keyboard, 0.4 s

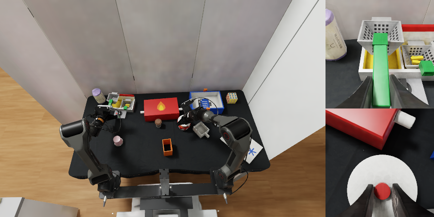R 117 955 547, -20 92 35, 85 -2 52, 17. L -376 928 608, 8 47 88, 100 -1 -9, 18. Camera 1042, -2 83 55, 100 3 0

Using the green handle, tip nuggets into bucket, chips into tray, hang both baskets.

R> a1 f11 s2 i1 e1 j1 x17 L> d3 f4 w7 q2 x18
